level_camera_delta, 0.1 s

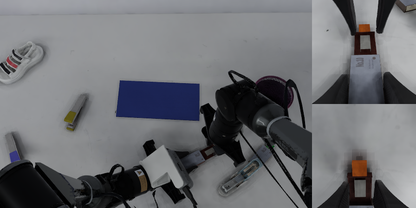R 132 834 302, -5 100 -4, 46 -1 -89, 21. L 69 855 270, 78 47 42, 47 0 -88, 30. Camera 868, 0 90 44, 100 0 0

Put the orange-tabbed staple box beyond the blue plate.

R492498498500499503499 L500500500500500500494
